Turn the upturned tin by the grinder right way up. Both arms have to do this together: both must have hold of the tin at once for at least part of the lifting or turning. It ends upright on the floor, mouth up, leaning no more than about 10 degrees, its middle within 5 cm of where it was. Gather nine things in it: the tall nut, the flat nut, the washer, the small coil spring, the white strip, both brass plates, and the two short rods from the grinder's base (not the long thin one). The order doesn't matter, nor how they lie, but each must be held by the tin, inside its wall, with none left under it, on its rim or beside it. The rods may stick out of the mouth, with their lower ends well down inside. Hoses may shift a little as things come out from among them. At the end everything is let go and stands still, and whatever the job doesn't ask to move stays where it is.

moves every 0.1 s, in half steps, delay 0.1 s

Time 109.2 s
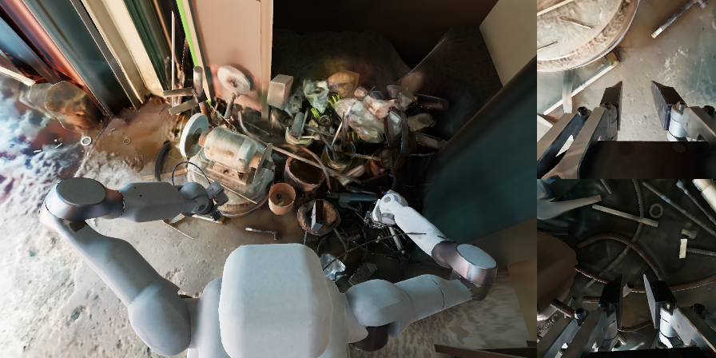C566 R615846346498600504588503453023e634712278 L453808351511599511566501425029e388667313

R541542485498500499500
R556550475e494508515
R538532483e495500516
R538530490
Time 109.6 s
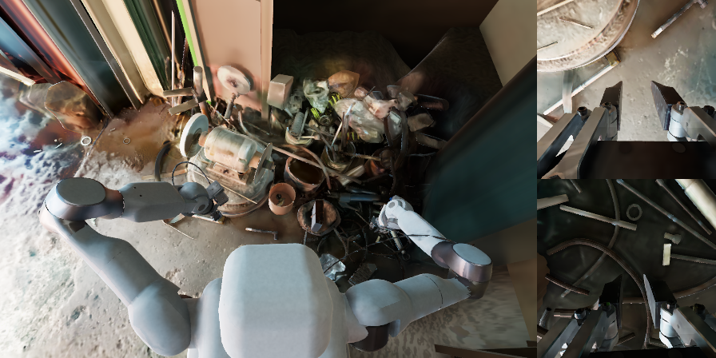C566 R623854342499600503588503453023e633714279 L453808351511599511566501425029e388667313

R535536495500500500500
R538538487
R534532485
R519520490
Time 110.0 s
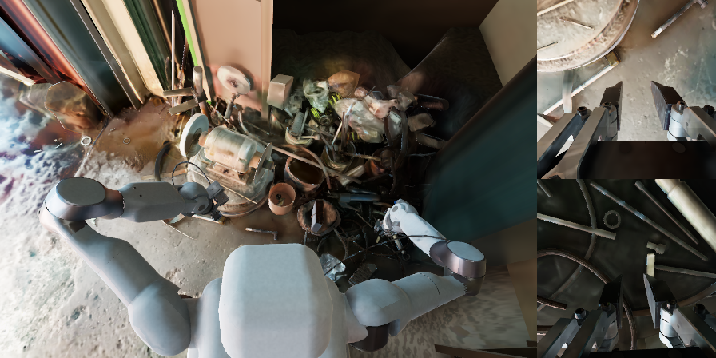C566 R630861341499600503588502453023e632716281 L453808351511599511566501425029e388667313

R514518492497500501500
R510518494e491504520
R512518495e492500521
R513512501
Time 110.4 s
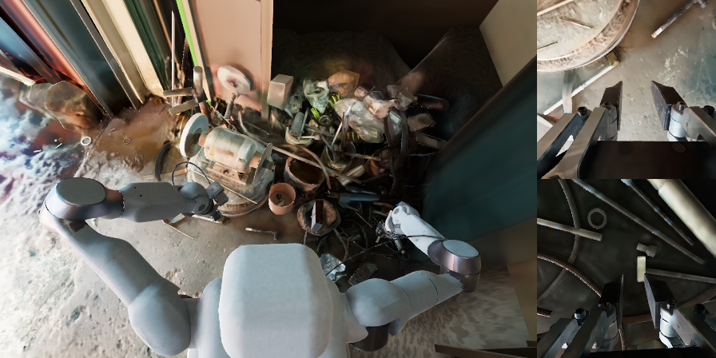C566 R632865339498600501588502453023e630718283 L453808351511599511566501425029e388667313

R510510503
R509510501
R508512498
R507512495498500499500
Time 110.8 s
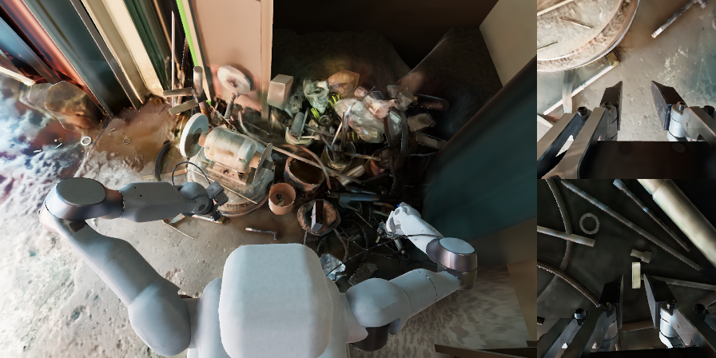C566 R635867339499600502588502453023e629718285 L453808351511599511566501425029e388667313

R504506498e495498513
Re498494511
R501498505
R499498506
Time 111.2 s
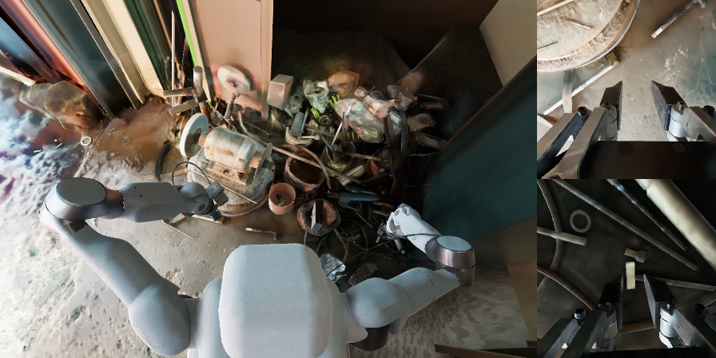C566 R635868338499600501588501453023e629719286 L453808351511599511566501425029e388667313

R497498505
R498500503
hold
hold
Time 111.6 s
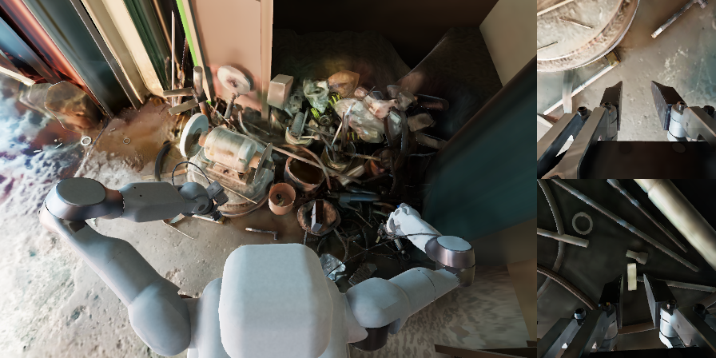C566 R635868338499600501588501453023e628719286 L453808351511599511566501425029e388667313

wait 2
R498510499
R498518499
R496520495
R500516493
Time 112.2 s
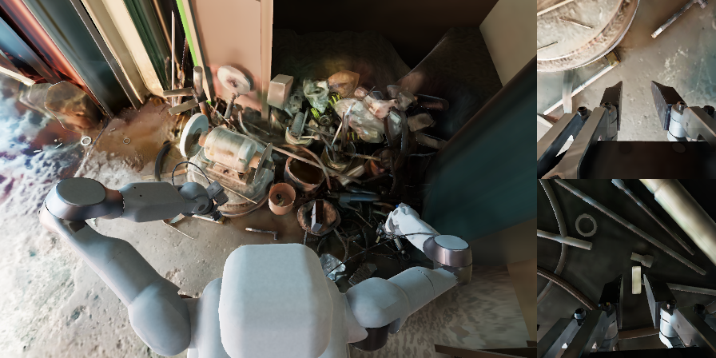C566 R634870339499600501588502453023e628720287 L453808351511599511566501425029e388667313

R501514494
R503516495
R503518495e490504517
R504514493e492500518
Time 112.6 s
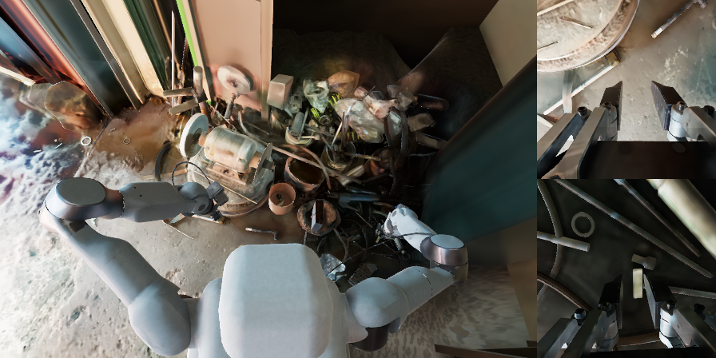C566 R634872339499600501588502452023e626722288 L453808351511599511566501425029e388667313

R504506498499500497478
R504506498499500497478
R506506494499498497487
R507504492498498499491
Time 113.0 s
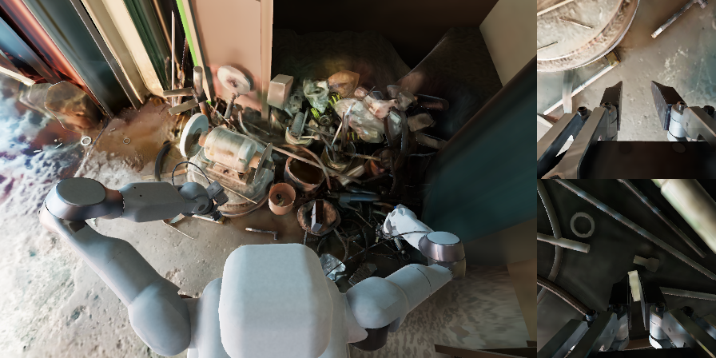C566 R634873339498600502588502452010e625722290 L453808351511599511566501425029e388667313

R505504491498500499491
R507504492499500497491
R507504492
R505504491
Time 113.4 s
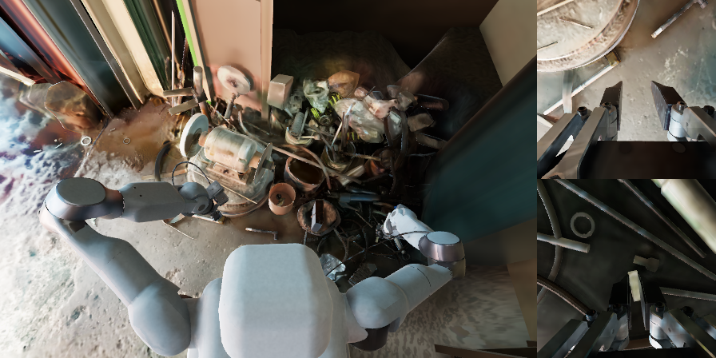C566 R634873339498600502588502452010e625722291 L453808351511599511566501425029e388667313

R505504491
R505504491
R507504492
R507504492
R505504491
R505504491
R507504492
R507494492
R505482491
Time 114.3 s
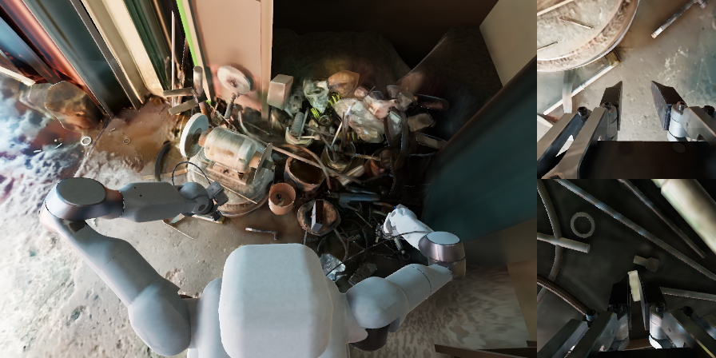C566 R634873339499600502588502452010e626721290 L453808351511599511566501425029e388667313

R496464500
R482452508
R458436517501502503491
R441426521
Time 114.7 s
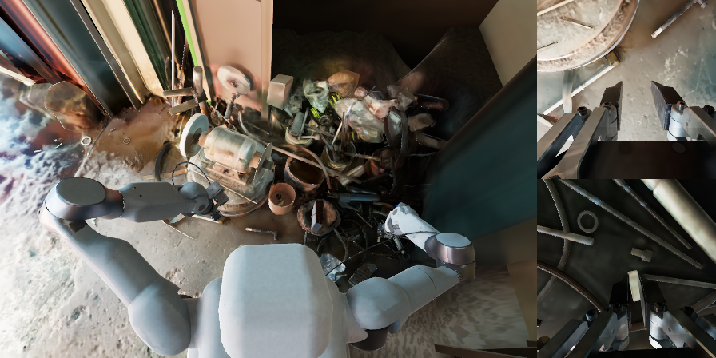C566 R632864339500600500587500451010e629715287 L453808351511599511566501425029e388667313

R421420533503502502491
R410420535
R403424536502500504491
R404426537502502504491
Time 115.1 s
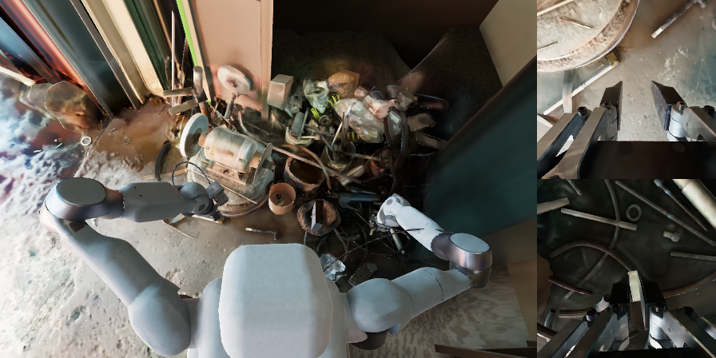C566 R619850344500600501586501449010e633708285 L453808351511599511566501425029e388667313

R404428537
R403430539502502501491
R399434538
R396436539503500502491
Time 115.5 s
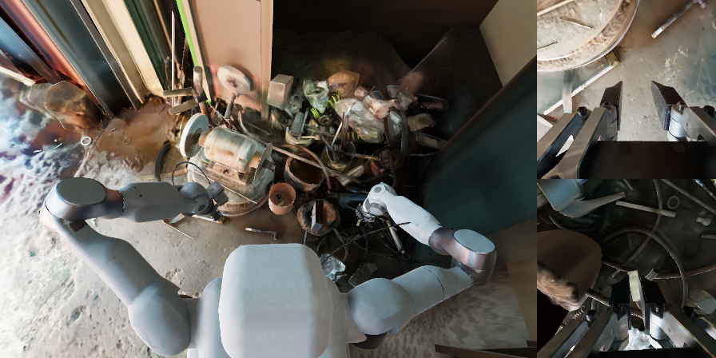C566 R601836351499600502585501447010e632705287 L453808351511599511566501425029e388667313

R414446533
R428458528502500501491
R438464524e487520518
R457474519502502501491e491522508
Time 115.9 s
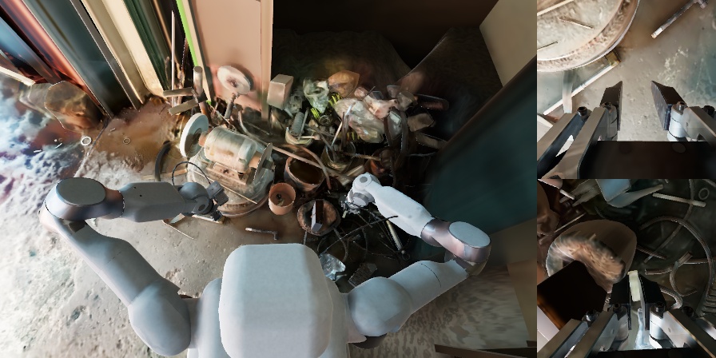C566 R584826357499600503584502446010e630706292 L453808351511599511566501425029e388667313

R454478515
R448476514
R430468524502500501491
R454476519
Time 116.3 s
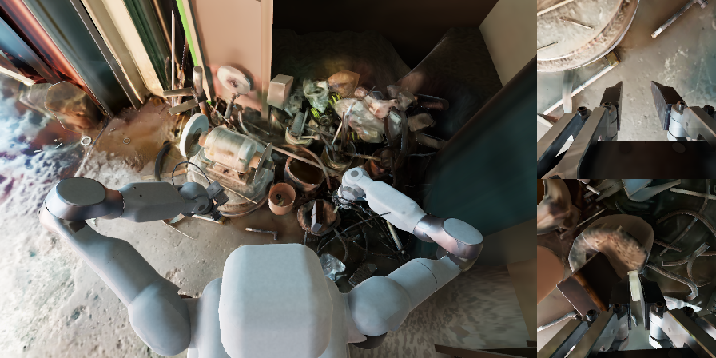C566 R574821361499600503583503445010e627709296 L453808351511599511566501425029e388667313

R455478518e482526515
R447476520500502500491e475532523
R429476526
R458484517
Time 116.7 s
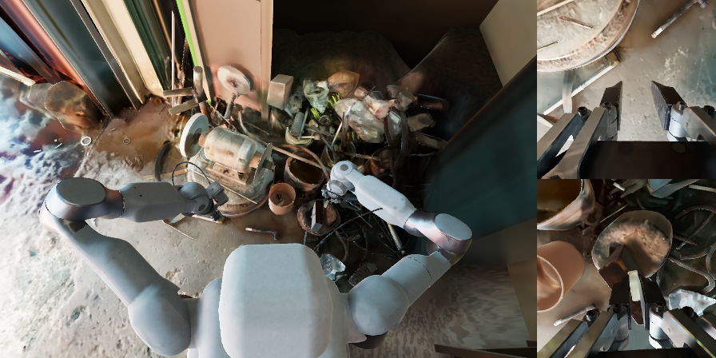C566 R563816365498600504583504444010e623713301 L453808351511599511566501425029e388667313

R458486520500502500491
R449484524
R428480528502502501491e458526536
R456486520e472522521
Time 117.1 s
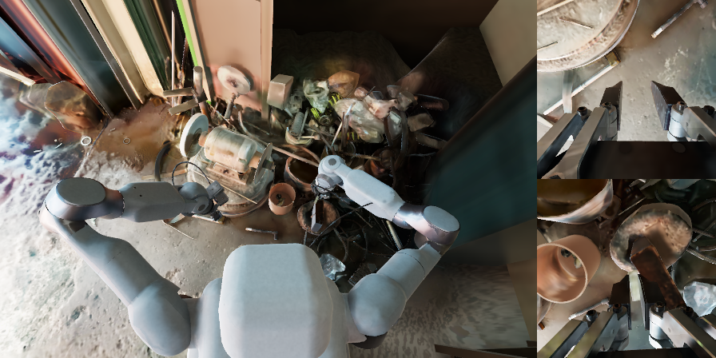C566 R552813369498600504582504443010e617715307 L453808351511599511566501425029e388667313

R456496516
R449502519498504499491
R431498527
R458496520
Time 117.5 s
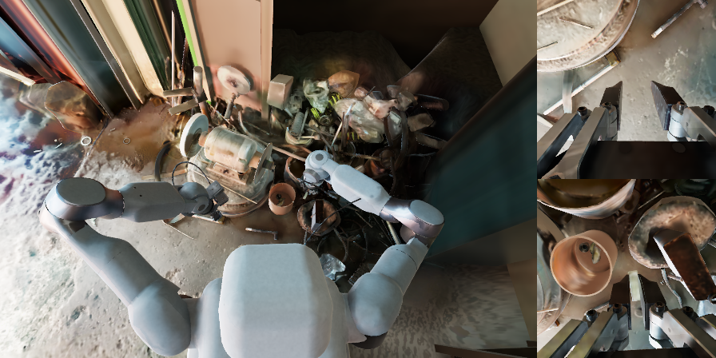C566 R541812374498600504581504442010e609719313 L453808351511599511566501425029e388667313

R463508520503502499491
R452522523
R433526524500502500491
R464518514
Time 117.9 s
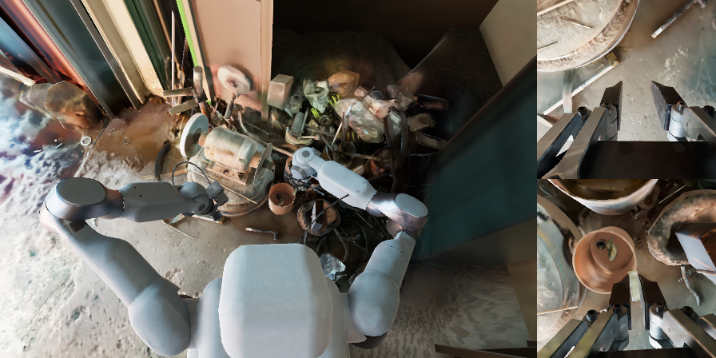C566 R530814378498600506581505441010e601722319 L453808351511599511566501425029e388667313

R479532513e469526505
R472550516500504500491e460534505
R456562509
R473566510
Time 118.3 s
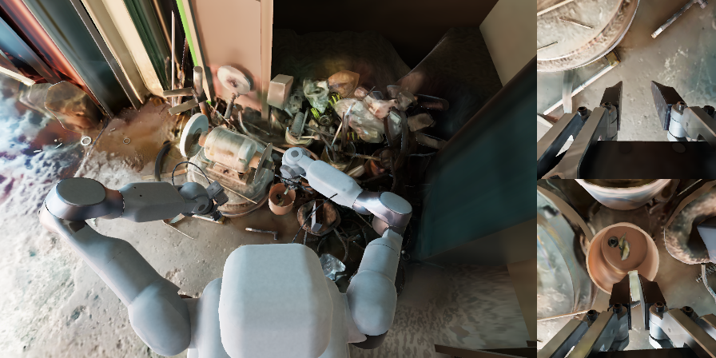C566 R521822382497600506580506440010e591728322 L453808351511599511566501425029e388667313

R487572506501504498491
R492578502
R494552499
R499552497e478530490
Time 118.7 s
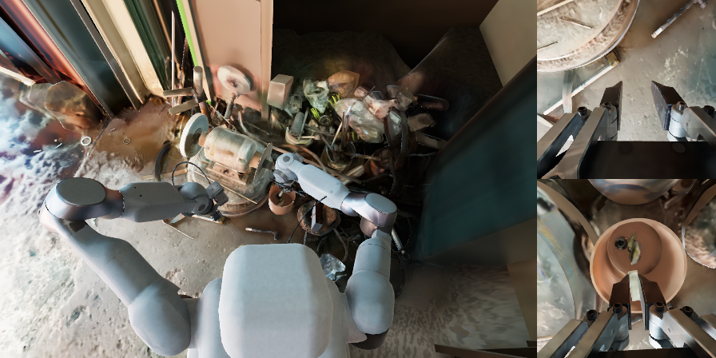C566 R518834383498600507579506439010e585733323 L453808351511599511566501425029e388667313

R502564501e473536487
R498580492
R502554497
R505552499
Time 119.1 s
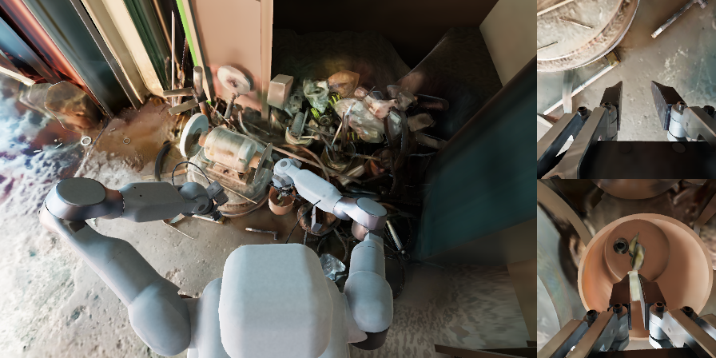C566 R518846384498600507579506439010e579738321 L453808351511599511566501425029e388667313

R503558499
R505560491
R507550492
R506532497
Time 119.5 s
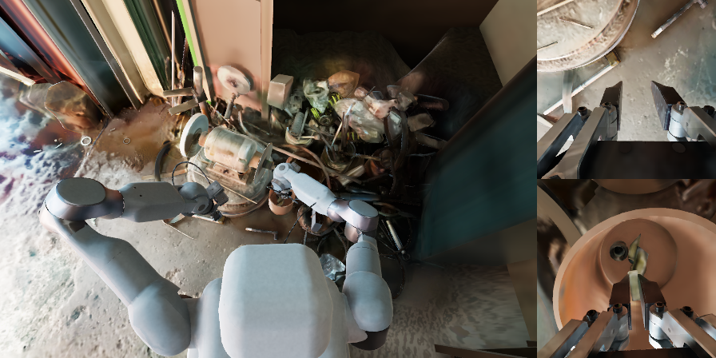C566 R518857384498600507579506439010e574741320 L453808351511599511566501425029e388667313

R503526495
R502524497
R501524494
R503522495
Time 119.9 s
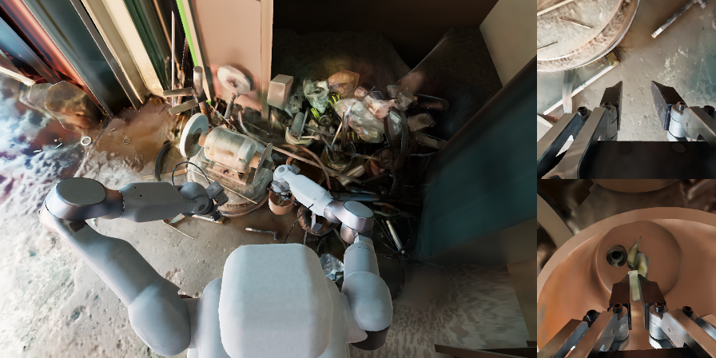C566 R518860384498600507579506438010e571742320 L453808351511599511566501425029e388667313

R502520497
R502520497
R503520495
R503518495
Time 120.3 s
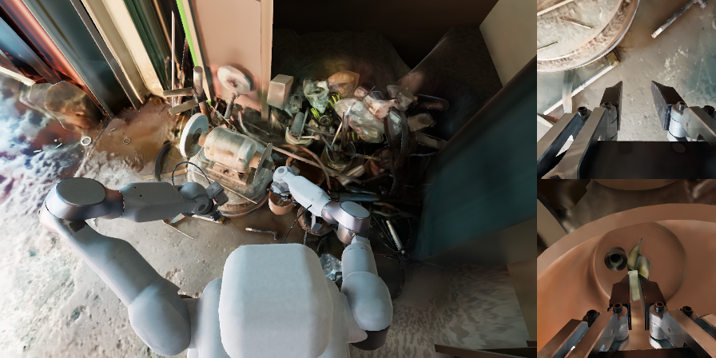C566 R518863385498600507579506438010e569743320 L453808351511599511566501425029e388667313

R501512494498500499514
R500506496500500500510
R500504496499500502507
R501504494
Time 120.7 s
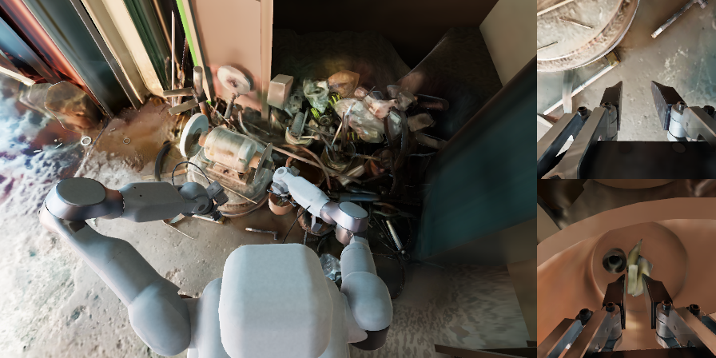C566 R518865385498600507579506438018e568744320 L453808351511599511566501425029e388667313

R503502495
R503502495
hold
hold
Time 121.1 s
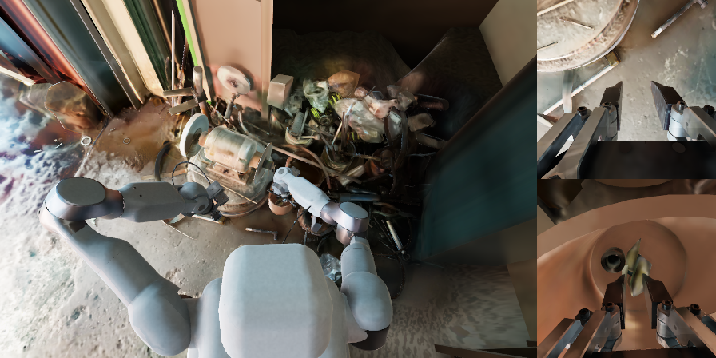C566 R518865384498600506578506438018e570743320 L453808351511599511566501425029e388667313

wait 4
R500474500
R500446500
R496410507
R489388510
R488384509504492500500
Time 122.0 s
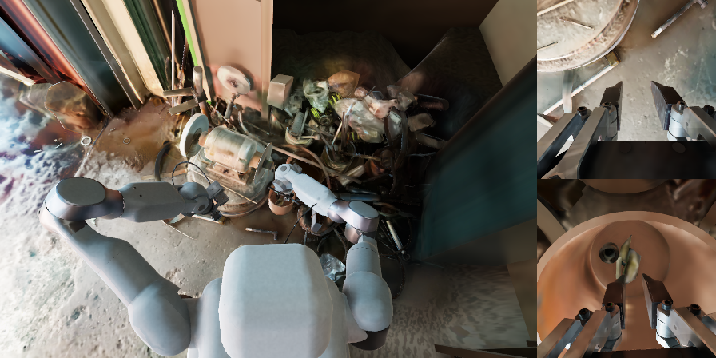C566 R520851383499600505578504438018e577740320 L453808351511599511566501425029e388667313

R490390506505486499500e545472503
R495404497507476500500e545474498
R500414493509470501500
R510426483509464496500
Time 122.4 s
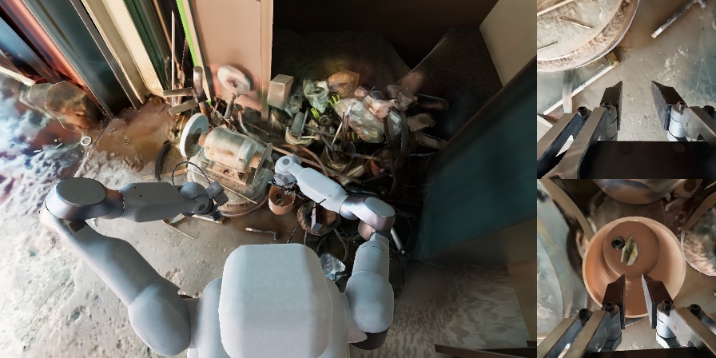C566 R520834382499600508585505447018e586735320 L453808351511599511566501425029e388667313

R511432477510460494500
R517442466510460494500
R525448461509460496500
R529456454509460496509e566450483
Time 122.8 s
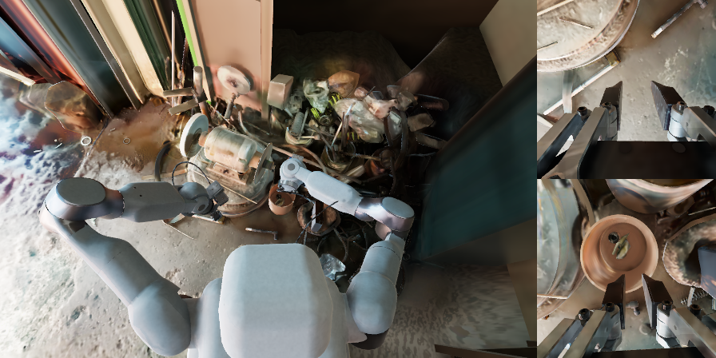C566 R526820376499599514597504476018e599727317 L453808351511599511566501425029e388667313

R528460452511460497509e565446480
R530468448510460494506
R532474445507460495500
R531482442509460496500
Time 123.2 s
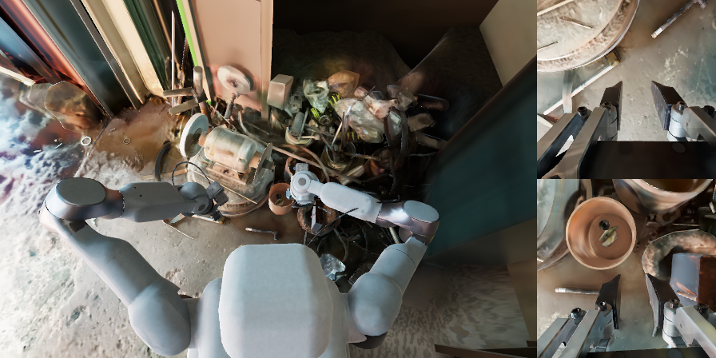C566 R533815367498598520600502501027e611719312 L453808351511599511566501425029e388667313

R536486442509460496500
R534494434506460497500e554456455
R536500435506460497500e549454455
R538504439507460495500
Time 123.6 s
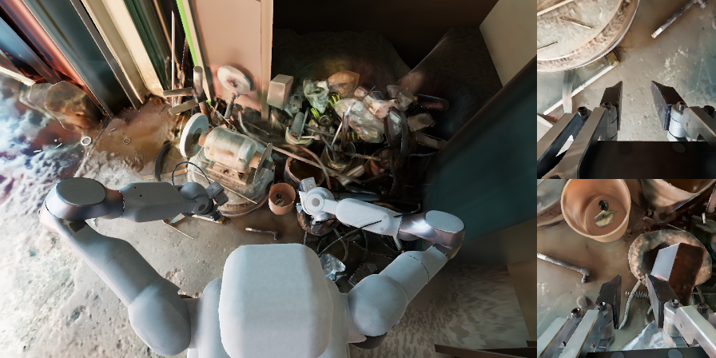C566 R542813357495596526596497529027e622712302 L453808351511599511566501425029e388667313

R536510438507462495500
R534520437507462495500
R536528435505462496500e531460455
R536536438503462495500e526460464
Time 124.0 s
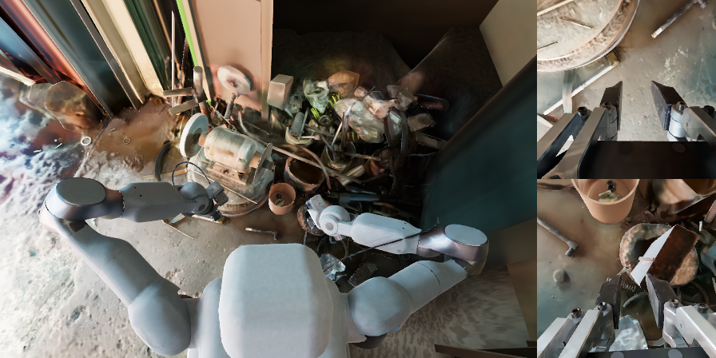C566 R550815346490595531583491555027e631705291 L453808351511599511566501425029e388667313

R536536449506462494500
R533546452507464495500
R531552455506464497500
R529562459505464496500
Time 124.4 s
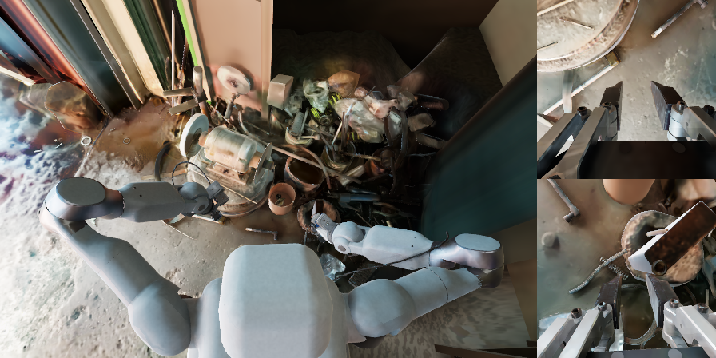C566 R556823338485593533564484575027e635700284 L453808351511599511566501425029e388667313

R529566470506464494500e498498508
R521570475506464494500e491506523
R518572485507464492500
R513574494507464492500
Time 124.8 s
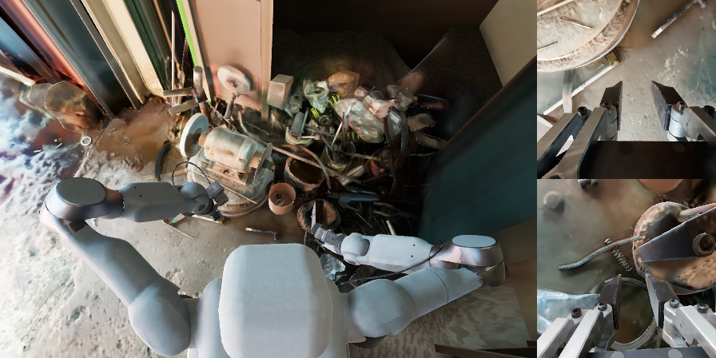C566 R560835333479592534541477588027e634700285 L453808351511599511566501425029e388667313

R510576494506462494500
R508574502507462495500
R508570507507466492500
R507548504503478495500
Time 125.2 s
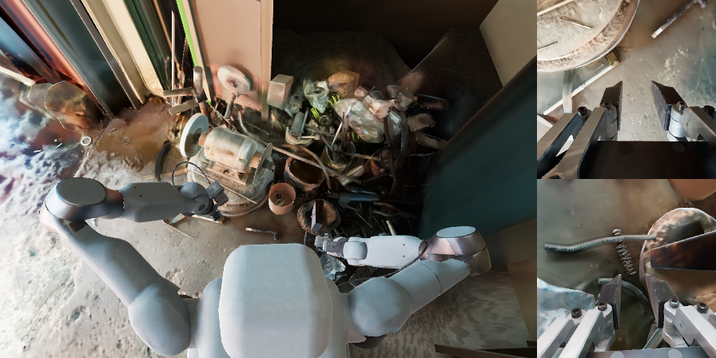C566 R561849334473591533515470594027e630706292 L453808351511599511566501425029e388667313

R503538506502482497500e487524511
R500536507505482496500e487524511
R496534507504484498500
R498526508503486499500
